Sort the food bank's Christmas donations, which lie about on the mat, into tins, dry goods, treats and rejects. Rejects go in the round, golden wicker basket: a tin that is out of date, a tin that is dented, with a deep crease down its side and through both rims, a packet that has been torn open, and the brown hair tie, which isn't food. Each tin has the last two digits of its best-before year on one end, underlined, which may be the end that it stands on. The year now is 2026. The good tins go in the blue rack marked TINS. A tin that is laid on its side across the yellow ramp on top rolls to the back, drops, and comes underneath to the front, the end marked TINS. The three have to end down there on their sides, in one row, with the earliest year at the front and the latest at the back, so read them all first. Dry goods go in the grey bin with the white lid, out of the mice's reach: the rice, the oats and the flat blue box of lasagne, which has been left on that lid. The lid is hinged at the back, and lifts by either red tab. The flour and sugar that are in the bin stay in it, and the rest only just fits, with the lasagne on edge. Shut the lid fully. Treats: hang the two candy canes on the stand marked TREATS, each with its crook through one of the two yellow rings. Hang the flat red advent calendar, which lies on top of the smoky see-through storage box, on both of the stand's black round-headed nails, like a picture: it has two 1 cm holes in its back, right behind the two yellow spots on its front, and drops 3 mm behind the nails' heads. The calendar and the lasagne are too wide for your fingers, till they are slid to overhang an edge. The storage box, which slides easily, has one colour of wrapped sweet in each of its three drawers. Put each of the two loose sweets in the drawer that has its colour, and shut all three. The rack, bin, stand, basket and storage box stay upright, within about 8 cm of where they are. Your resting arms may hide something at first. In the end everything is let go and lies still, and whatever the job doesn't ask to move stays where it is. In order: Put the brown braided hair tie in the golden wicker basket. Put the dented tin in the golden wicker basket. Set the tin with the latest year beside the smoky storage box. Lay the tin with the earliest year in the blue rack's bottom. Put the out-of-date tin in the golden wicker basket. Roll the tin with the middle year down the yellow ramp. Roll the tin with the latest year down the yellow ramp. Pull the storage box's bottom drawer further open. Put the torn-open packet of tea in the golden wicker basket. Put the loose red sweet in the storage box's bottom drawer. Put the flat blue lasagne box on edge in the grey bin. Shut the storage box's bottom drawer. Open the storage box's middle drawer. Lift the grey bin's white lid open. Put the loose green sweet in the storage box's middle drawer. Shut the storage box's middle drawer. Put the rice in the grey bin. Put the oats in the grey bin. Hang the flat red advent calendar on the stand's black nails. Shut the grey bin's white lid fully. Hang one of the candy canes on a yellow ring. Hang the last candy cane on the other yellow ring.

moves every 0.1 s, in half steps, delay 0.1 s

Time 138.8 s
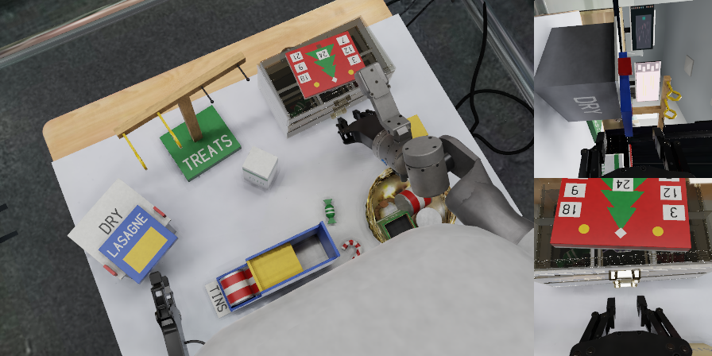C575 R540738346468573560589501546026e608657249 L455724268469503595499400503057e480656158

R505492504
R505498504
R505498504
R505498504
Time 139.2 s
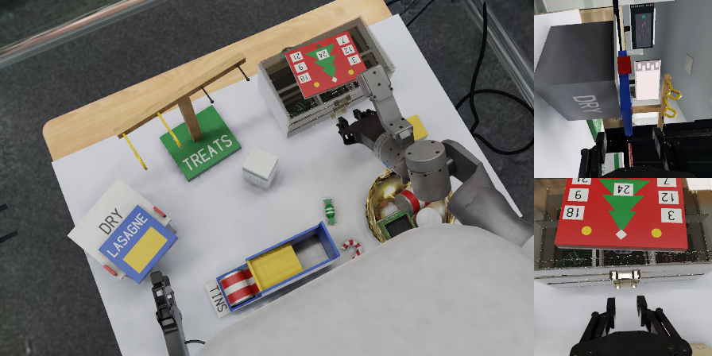C575 R541737346467571562589501546026e609657248 L455724268469503595500400503057e479656158

R505498504
R505500504
R505500504
R503500503
R503500503
R503500503
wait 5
R498508506502500501522 L495502517500502500479
R497514510502500501522 L488502532501502498479
R494512506500500500515 L489500528501502498486
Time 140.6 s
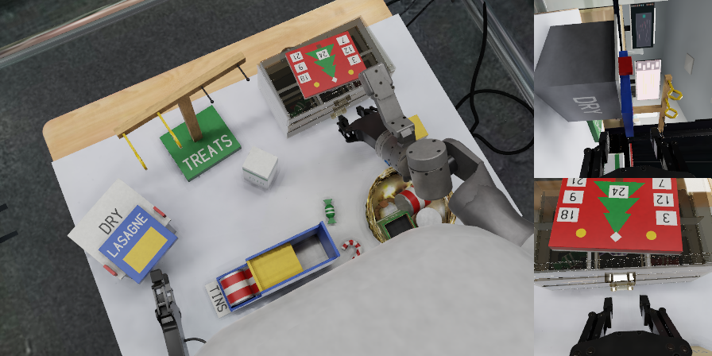C575 R541738347468571563589500546039e609657248 L454725270470503595499400503044e479657159

R490512505 L493500523
R489514507 L494504521
R492512506 L496502520
R492506506 L497502516
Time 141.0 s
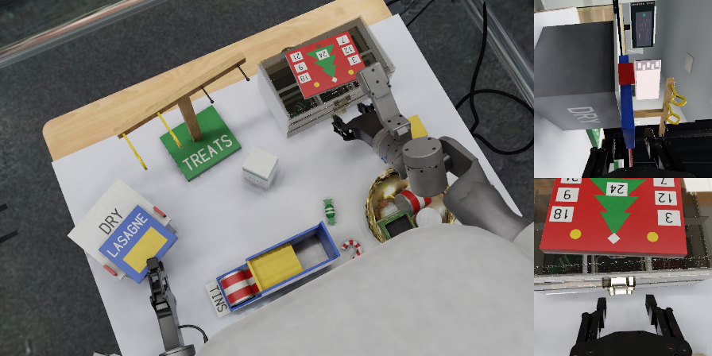C575 R541740349468571563589500546048e607658250 L452725275470503595499400503036e477659162

R490506505 L500500515
R489506507 L497500516
R491504503 L499500510e488504505
R490502505 L500500506e487502500
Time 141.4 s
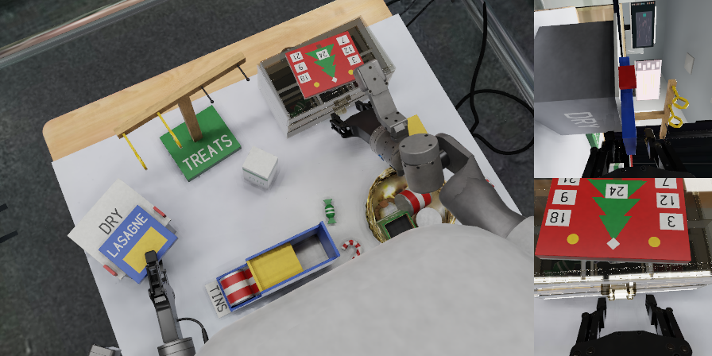C575 R540741351468571563589500546048e606659252 L452725277470503595499400503036e477659163

R489504507
R489504507
R493502502
R494500498
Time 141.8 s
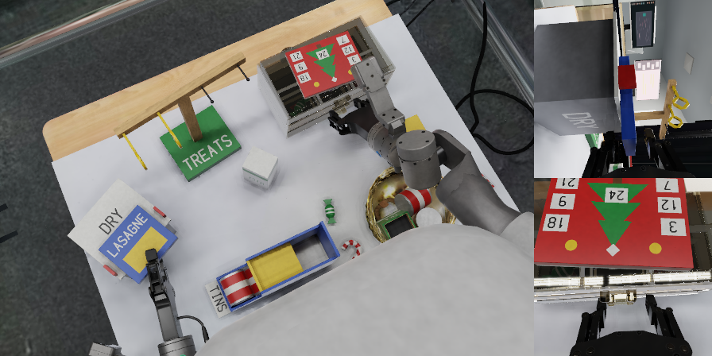C575 R539742353468571563589500546048e605659253 L452725278471503596499400503036e476660163

R494498498
R494498498
R494500498
R494500498
R494498498
R494498498
R494498498
R494498498
R494498498
R494498498
R496500499
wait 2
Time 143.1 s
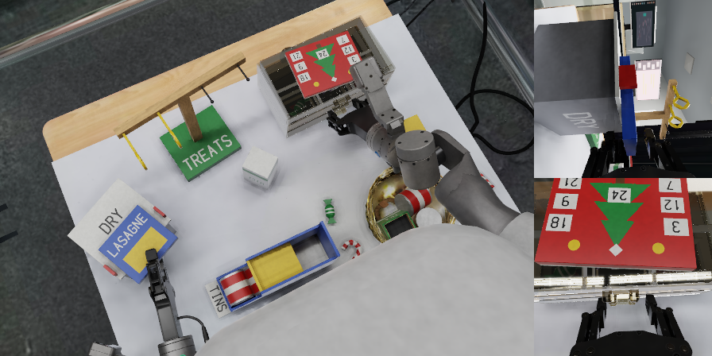C575 R539742352468571563589500546048e604659253 L452725278471503596499400503036e476660163

hold
R496500499500500500494 L500500500500500500494
R494500498500500500494 L499500502500500500494
R496500499500500500488 L499500502500500500488
R498500499500500500488 L499500502500500500488
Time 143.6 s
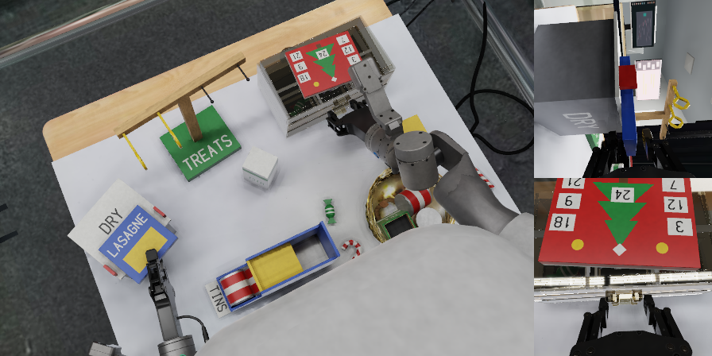C575 R538742352467571563589500546041e604659253 L452725278471503596499400503030e476660163

R500500500500500500488 L499500502500500500488
R500500500500500500488 L499500502500500500488
R500500500500500500494 L500500500500500500489
R500500500500500500494 L502502501500500500491
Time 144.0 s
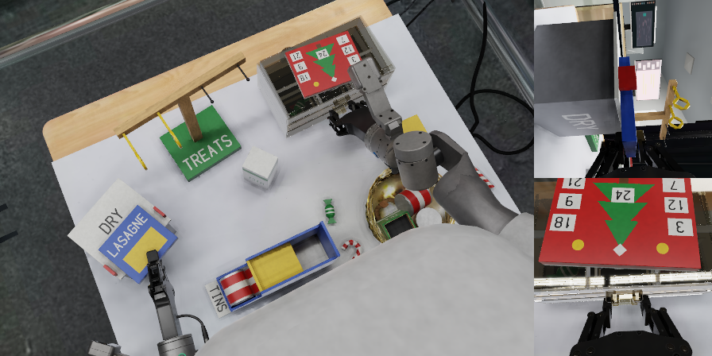C575 R538742352467571563589500546035e604659253 L452725278471503596499400503014e475660164

R500500500500500500494 L502502501500500500493
R500500500500500500504 L501502498500500500495
L501502498498500499495
L501504498498500499504
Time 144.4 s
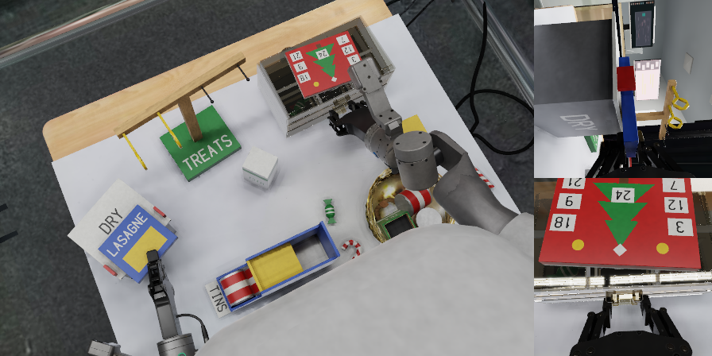C575 R538742352467571563589500546035e604659253 L451724279471503596499400503012e475660164

L501504498
L501504496
L501504496
L501504496
L501504496
L501504496
L501504496
L501504496
L501504496
L501504498
hold
R509500484 L503484497
R516500467 L506466495
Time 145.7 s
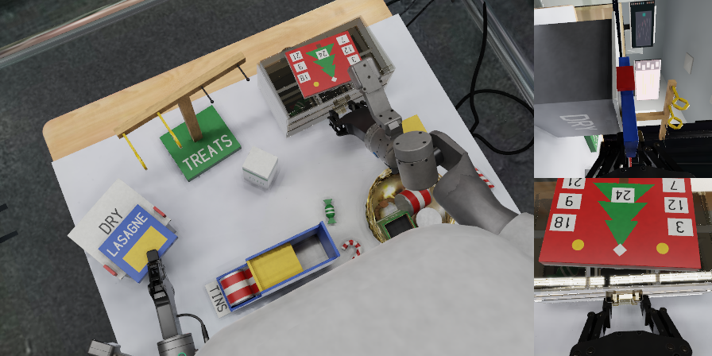C575 R538742352467571563589500546035e604659252 L452724278471503595499400503012e475659163

R523500459 L504450489
R525500460 L498436487
R516500474 L496456493
R513500479 L495464488
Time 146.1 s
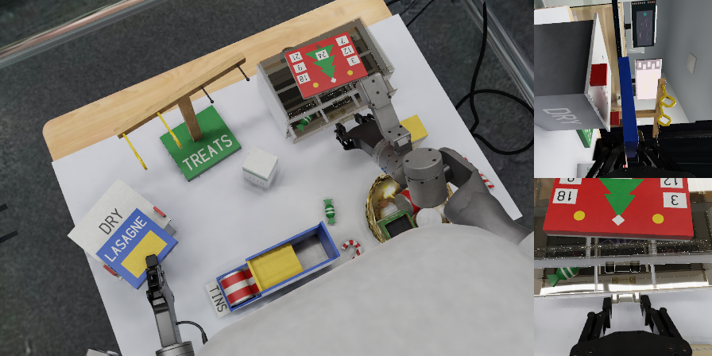C575 R541742345467571563589500546035e608657247 L453717275471505596498400505012e476655156

R512500481 L494464486
R515500479 L493464481
R513500483 L493468488
R509500490 L495476494
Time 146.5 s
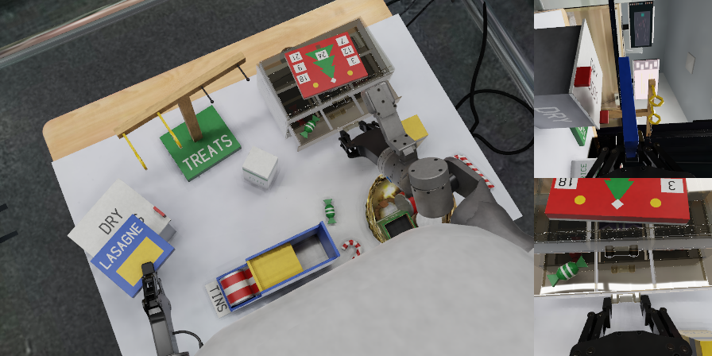C575 R543742341467571563589500546035e610656245 L452712272471505596498400505012e476651152

R509500490 L496484501
R510500486 L496488505
R511500485 L496490507
R510500486 L496490507
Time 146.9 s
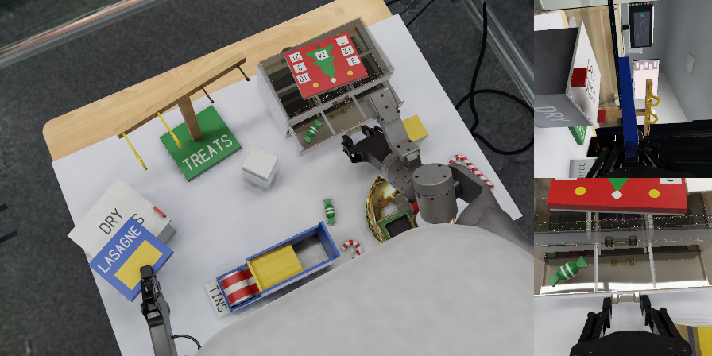C575 R544742339467571563589501546035e611655243 L452711271471505596498400505012e475650150

R510500486 L496490505
R510500486 L496490505
R509500492 L496490507
R505500497 L496488507
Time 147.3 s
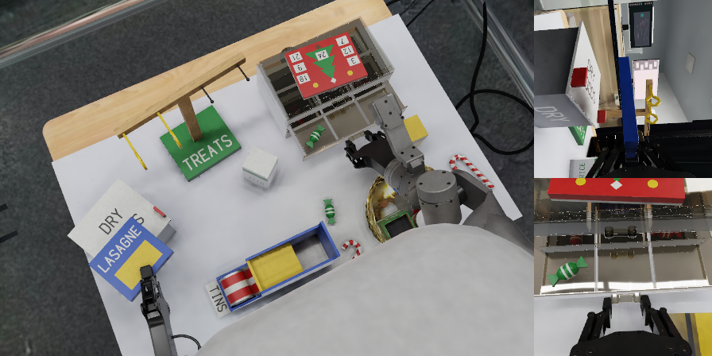C575 R545742336467571563589501546035e612654241 L452711271471505596498400505012e475650150

L496490505
L496490505
L496488507
L496488507
L496488507
L496488505
L496488505
L496492505
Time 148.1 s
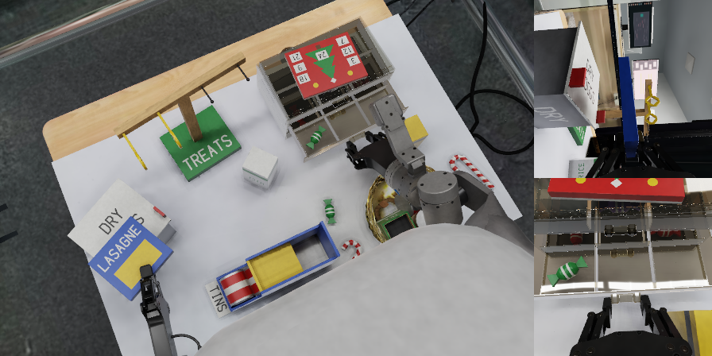C575 R546742336467571563589501546035e613654241 L452711271471505596498400504012e475650150

L496492505
L497492503
L497492503
L497492503
L496492505
L496492505
L497494503
L497494503
L497494503
L499496504
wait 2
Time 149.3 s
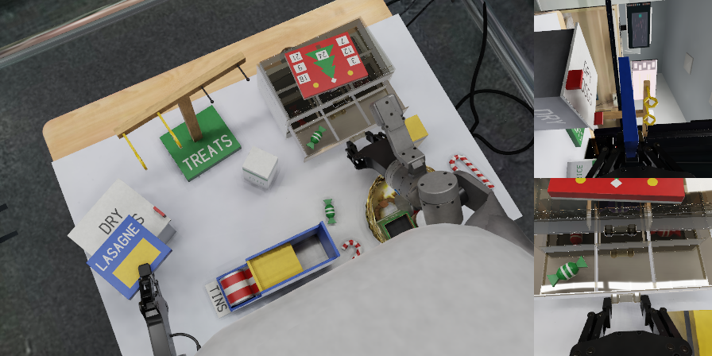C575 R546742336467571563589500546035e613654241 L452710271471504596499400504012e475650150

hold
hold
R500500500500500500514 L492472493496500493490
R500500500500500500510 L483446487490500486490
R498500499500500500507 L483434480488502484490
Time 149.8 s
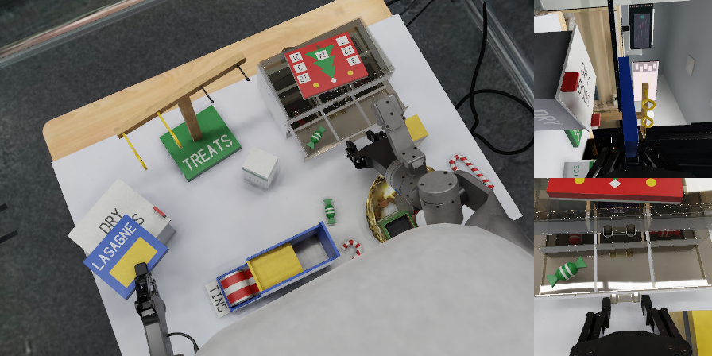C575 R546742336467571563589500546041e613654241 L450707271470507595495400506012e474648148

R497500497 L483434480488502484490
R497500497 L481432480486500483490
R497500497 L482434482488500484490
R496462493 L479432479486500479490
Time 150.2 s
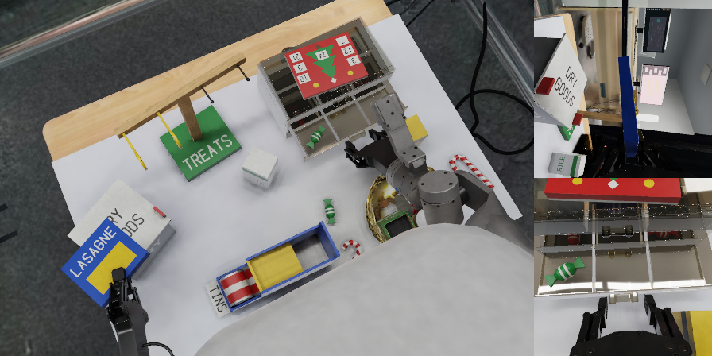C575 R546742336468571563589500546045e613653241 L446694267472519594483403515012e471635138

R496422486 L473430473480500475490e493422460
R472426481503488505500 L475452473482502478490e494436471
R448452472504478507500 L476480476483502480490
R448472472503478505500 L479498481486502483490
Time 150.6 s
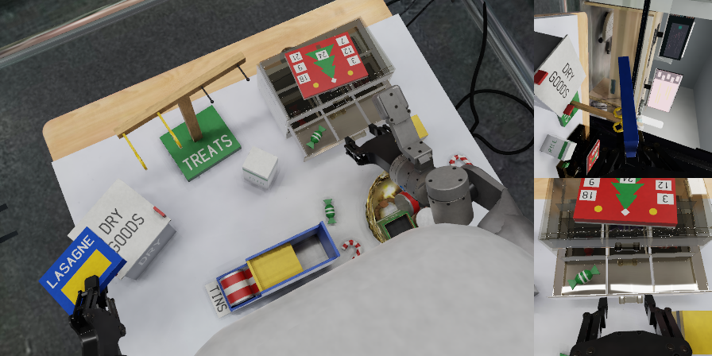C575 R543730334463569562587501550045e617650239 L441684263476535590466410526012e469624132

R442478472502476507500 L478518483486500483490
R434482469504472507500 L477542478484500483490e510512503
R437484474504474507500 L479544481486500485490e519522506
R437484474504474507500 L474552482488498484490
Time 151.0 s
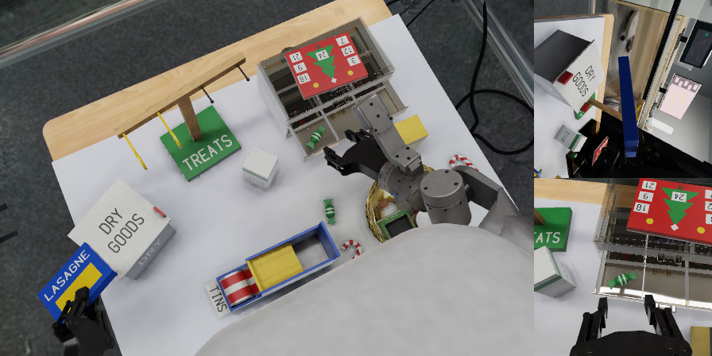C575 R532726328450566556577504564045e620649242 L437689259482547586455418536012e467622132

R435482474506474508500 L476562482486500483490
R437486474504474507500 L475568480486500485490e511542518
R439488475504474507500 L476566482486500483490e524552524
R439488475504474507500 L472568483487498481490
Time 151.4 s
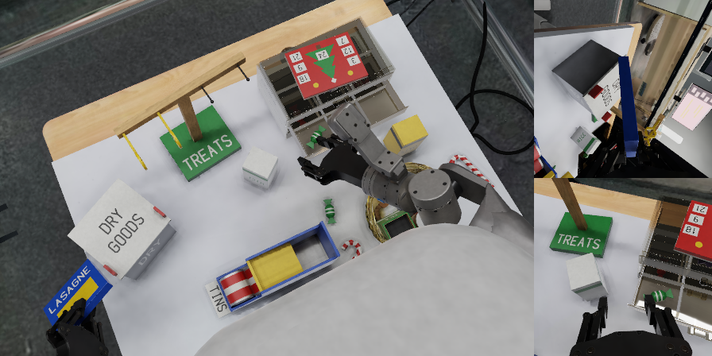C575 R519722323437561548564506577045e620649246 L433701255489557581445428543012e468628134

R439490473504476507500 L473564485488498484490
R437492474504474507500e480516519 L484538491492500493490e523538522
R432496471503470509500 L497512497e548534521
R438496477503476509500
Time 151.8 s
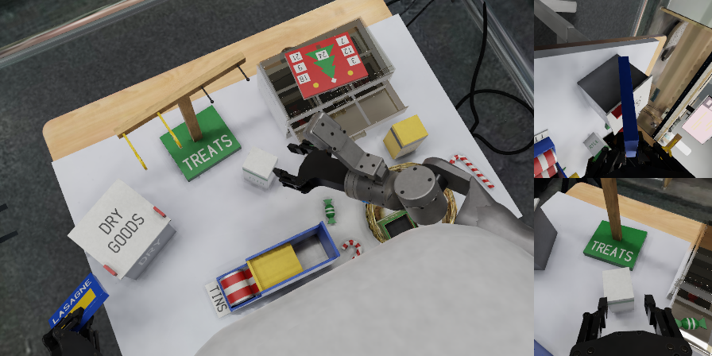C575 R507720318426556537548506588045e617651251 L430711253494564577440436548012e470636138

R438500477504476507500
R432502471504472507500 Le533518514
R439504475504476507500 Le542524519
R438506477504476507500
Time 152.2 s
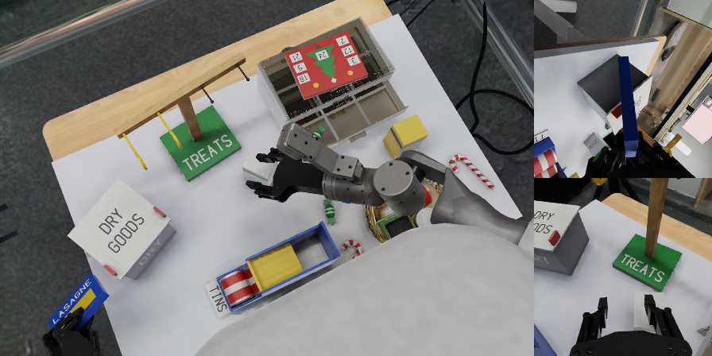C575 R494720313417551524531506595045e612655257 L430711253494564577440436548012e476639141

R432508471503472509500
R437506474504476507500 Le526514516
R439508475504476507500 Le533518521
R437506472504474507500
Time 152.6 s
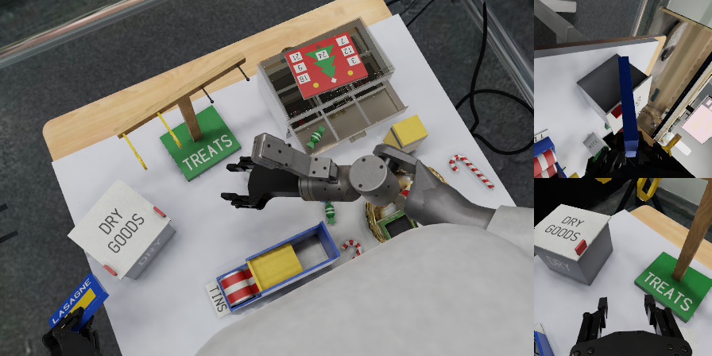C575 R482721308411545510514505599045e604658263 L430711253494564577440436548012e480642143

R442506478504476507500
R462504486503486505500
R470506489503488503500 Le517510512
R469506484503486503500 Le519510514
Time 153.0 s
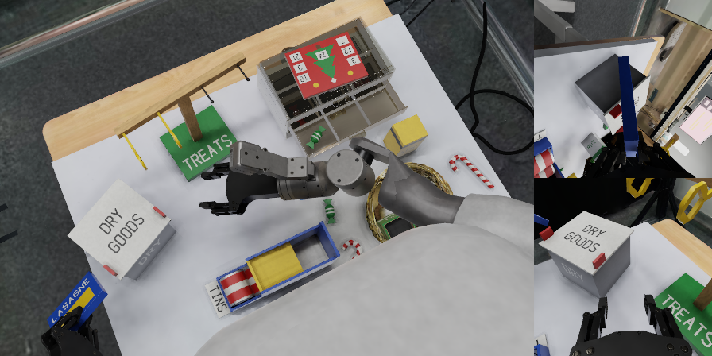C575 R473722304409541499501503600045e596660267 L429710253493563577440436547012e483643145

R469502486501488502500
R474502488501490502500
R479502487501492502500
R482504490501492502500
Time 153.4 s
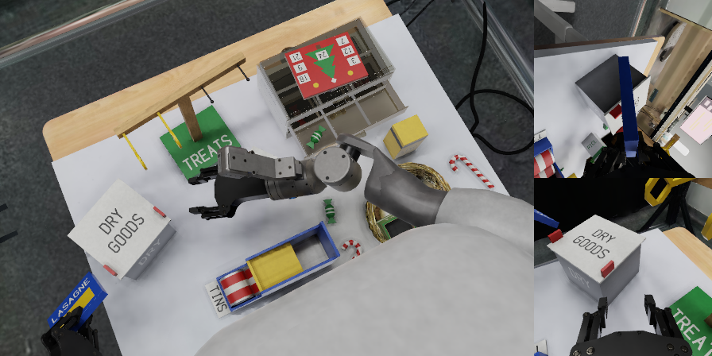C575 R468722302408539493493501600045e591661270 L429710253493563577439436547012e485644146

R485504489501492502500
R484504491502494501500
R483502488500494500500
R486500492499494502500
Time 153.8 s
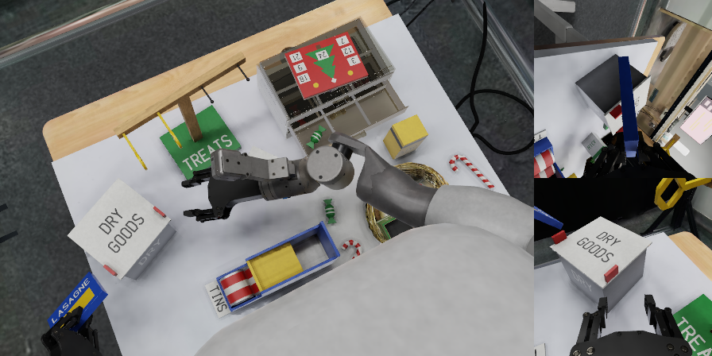C575 R465723301408538490489500599045e588662271 L429710253493563577439436547012e485644146

R493502496 Le508504507
R497502497 Le508504507
R497500495
R497500495
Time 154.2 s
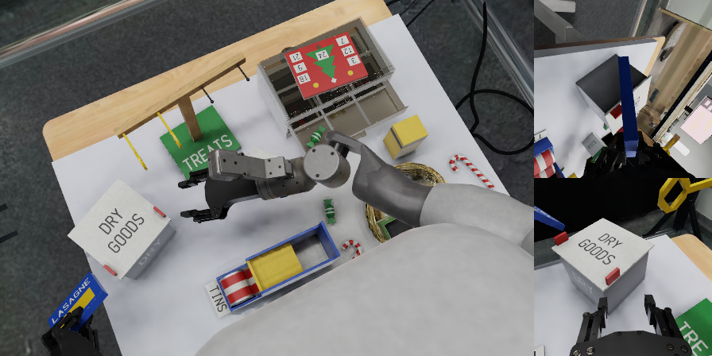C575 R464723301408538489488500599045e587662272 L429711253493563577439436547012e486645147

R497500495
R497500495
R497500495
R497500495
R497500495
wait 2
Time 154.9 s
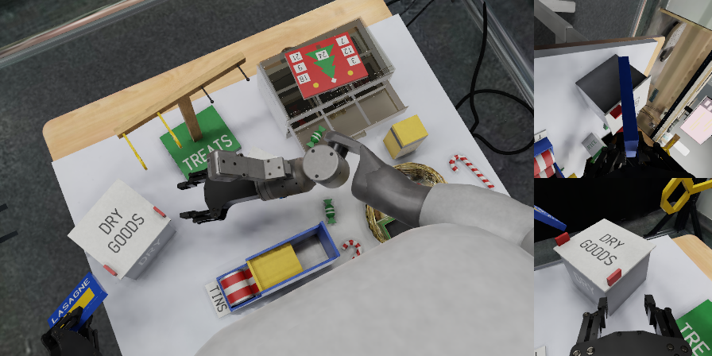C575 R464723300408537488487500599045e587662272 L429710253493563577439436547012e486645147

hold
R493512496500500500460
R483522493500500500460
R480528492501500498468
R481528492501500498488
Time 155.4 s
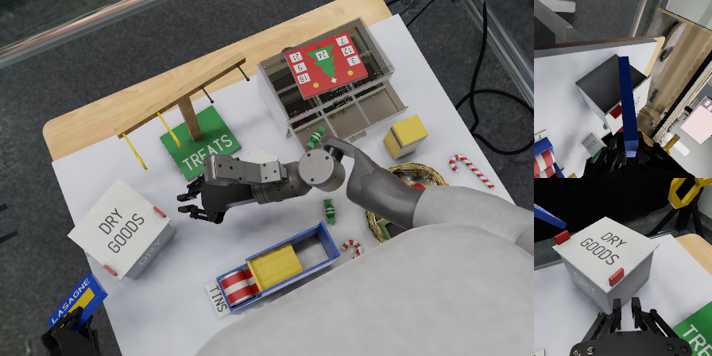C575 R462726299408538488487500599006e584662272 L429710253493563577439436547012e486645147

R481526492
R481526492
R481516492
R484508491
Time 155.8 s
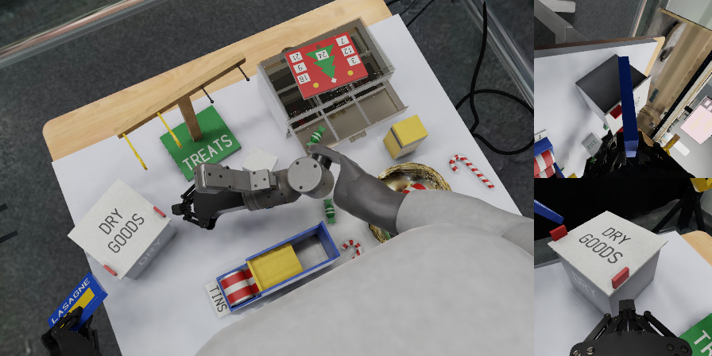C575 R458731297408538488487500599000e579663271 L429710253493563577439436547012e486645147

R484500491
R486498492
R493488496
R499476498
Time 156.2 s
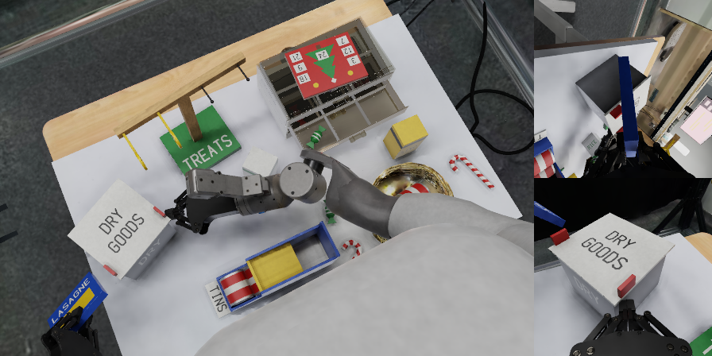C575 R455731295408538488487500599000e577664271 L429710253493563577439436547012e486645147

R494456494
R488442492
R475436492501506502500
R469438493501512502500
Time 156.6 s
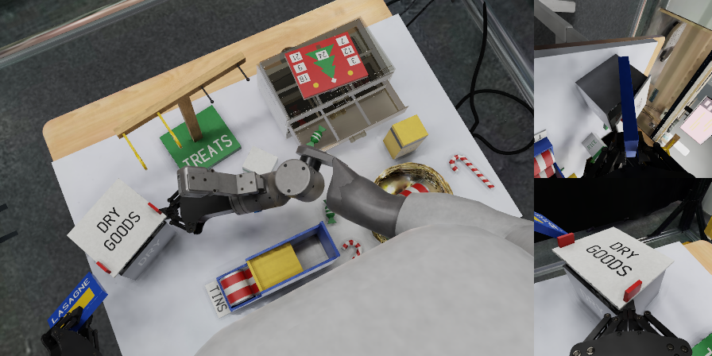C575 R454723294409539489488500599000e580664270 L429710253493563577439436547012e486645147

R462444486499520502500
R456446487499526504500
R450450485499528504500
R447456490499528502500
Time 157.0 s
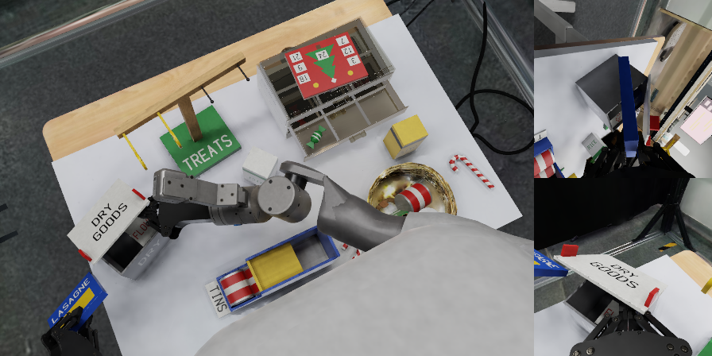C575 R446713293408539503504500600000e579665263 L429710253493563577439436547012e486645147

R442460493499526502500
R442464493499526502500
R440472498499524502500
R439480502499520502500
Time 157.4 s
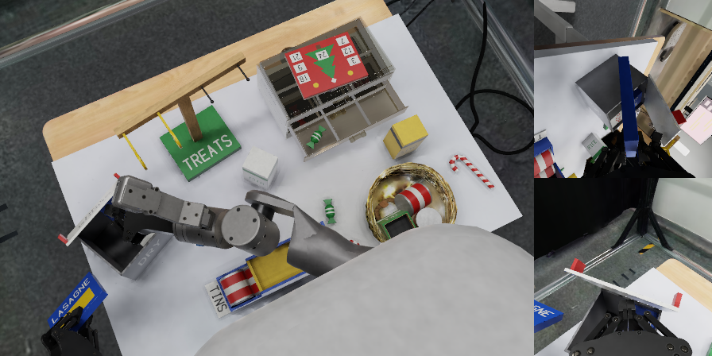C575 R435706293410538522523500597000e571667256 L429710253493563577439436547012e486645147

R447488515500512500500e449494522
R458490523e463492545
R468492530
R482496518
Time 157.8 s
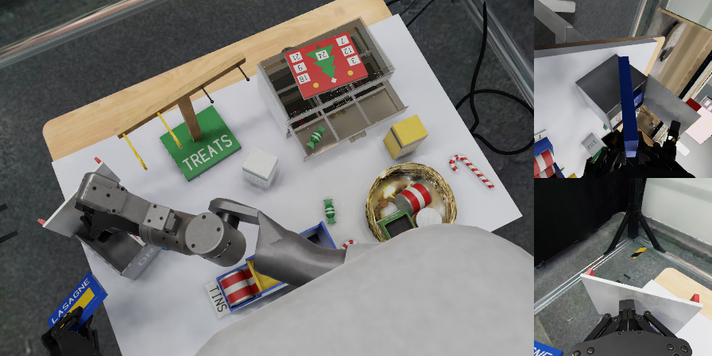C575 R425704295412538528530500595000e562666257 L429710253493563577439436547012e486645147

R483498514
R485502514e488492532
R485500516e488492538
R487500515
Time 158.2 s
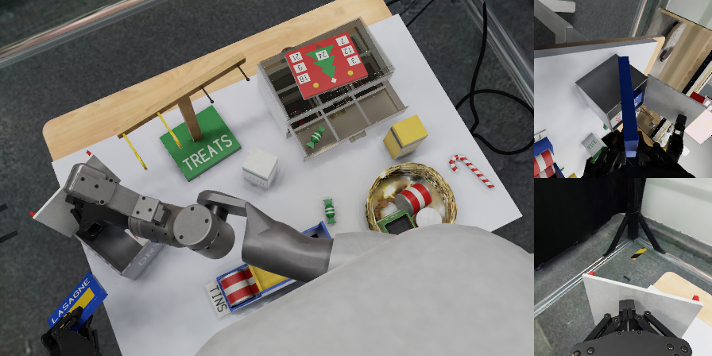C575 R422703297412538528530501595000e558665261 L429710253493563577439436547012e486645147

R490502514
R488502511
R488502511e489490528
R491500510e493490531
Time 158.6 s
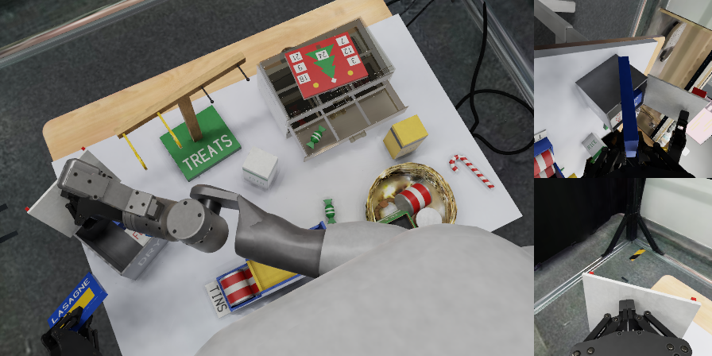C575 R419704299412538528530500595000e556663265 L429710253493563577439436547012e486645147

R497500510
R501502504
R503504505
R503504503
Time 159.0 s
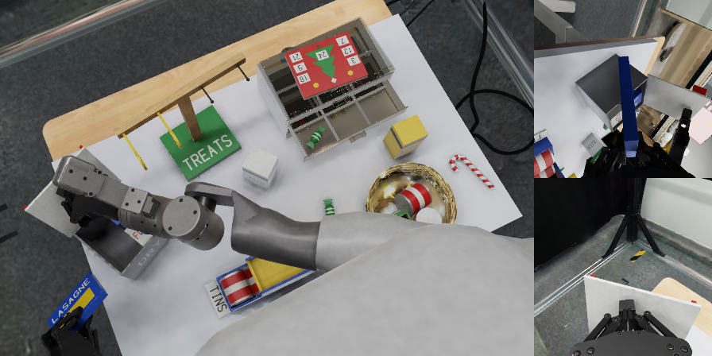C575 R418703300412538528530500595000e555662268 L429710253493563577439436547012e486645147

R503502503
hold
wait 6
R528498490500500500538
R556494482500500500538
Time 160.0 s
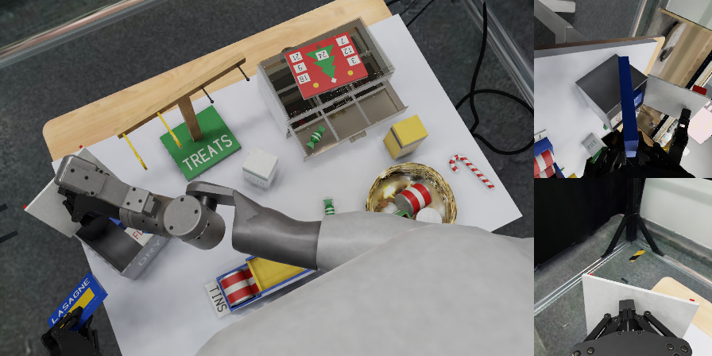C575 R419703301412538528530500595004e557663268 L429710253493563577439436547012e486645147

R571498472500500500531
R546500479500500500511
R546500479e551502503
R559494478e563500505
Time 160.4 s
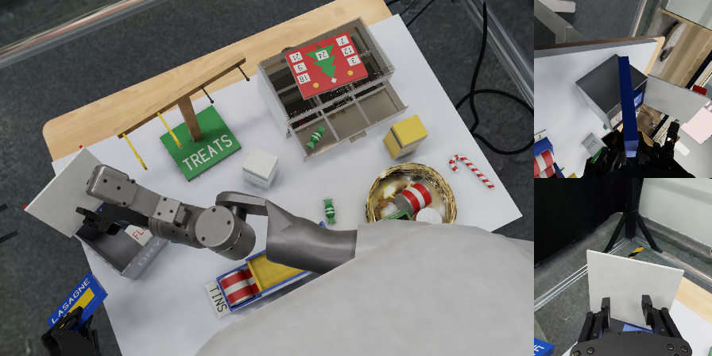C575 R430702297412538528531500595038e568665266 L429710253493563577439436547012e486645147

R571498472
R547500477
R548502481499494496500
R560500483501490490500
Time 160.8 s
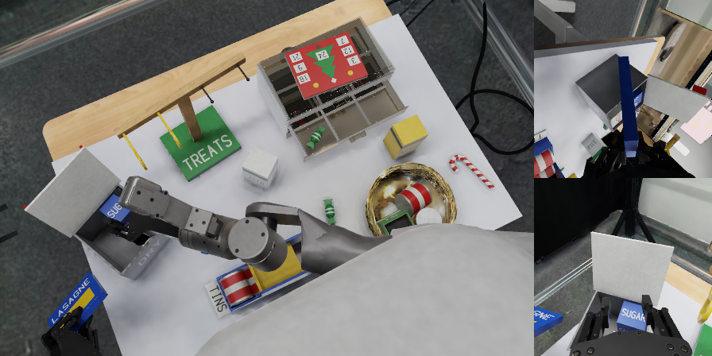C575 R441702293412538528530500595038e580664267 L429710253493563577439436547012e486645147

R572504482500490487500
R560506487501482482500
R551514497501476475500
R541510510504474474500
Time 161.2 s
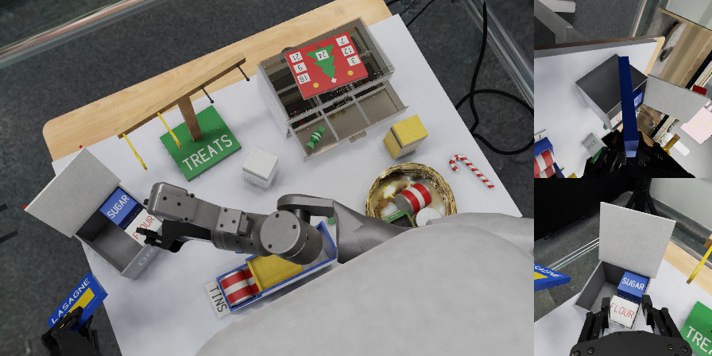C575 R454704290415549518519497598038e590661271 L429710253493563577439436547012e486645147

R536508511504474474500
R536508511504472474500
R536510511504472474500
R538512514504474472500
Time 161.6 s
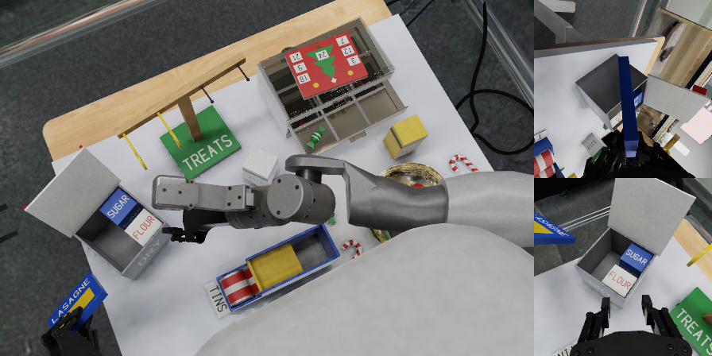C575 R462707290424565503498494600038e593655283 L429710253493563577439436547012e486645147

R536510511504474472500
R536510513504474474500
R537514516506474473500
R541518517505474470500
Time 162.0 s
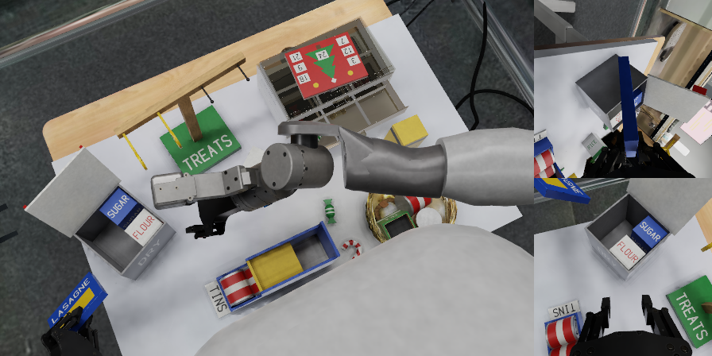C575 R470710291439578490478495597038e591648294 L429710253493563577439436547012e486645147

R541516517505474470500
R552520522502492471500
R563524521499508470500
R559524512494524477500
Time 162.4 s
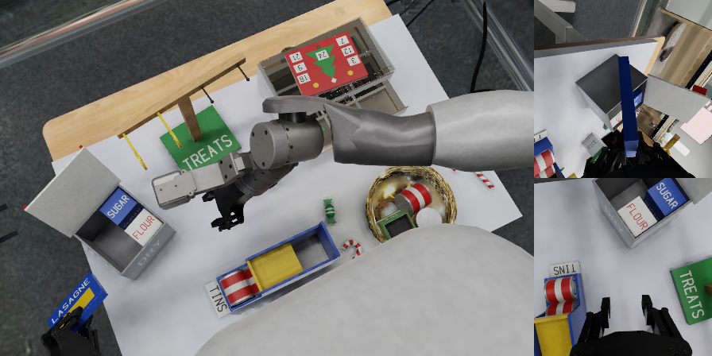C575 R480714294458590485468500595038e588642302 L429710253493563577439436547012e486645147

R543516509495532488500
R539516502494536492500
R539516502494538492500
R539516502494538492500
